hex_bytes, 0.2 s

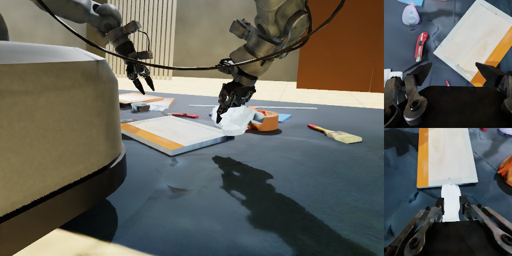R 82 177 750, -33 85 41, 78 0 62, 31. L -155 149 1053, 48 87 -10, -21 0 -98, 100. Camera 265, 0 26 97, 100 0 0

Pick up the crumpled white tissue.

78F8E67C47F27FD804FFF7ED829748800800800006
